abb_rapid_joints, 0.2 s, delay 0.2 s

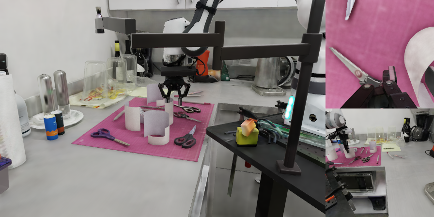R joints 21 26 13 -137 -19 160 75, 388 291 82, -1 -1 -100, 41 91 -1, 39. Camera -506 759 413, 86 -40 -33, -42 -91 0
MoveAbsJ [20.9,25.5,13.0,-137.5,-19.5,160.3,75.0], vmax, fine, tool0;
g_MoveTo 39.4;

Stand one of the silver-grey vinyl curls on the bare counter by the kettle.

MoveAbsJ [20.9,25.4,13.0,-137.7,-19.5,161.2,75.1], vmax, fine, tool0;
g_MoveTo 40.4;
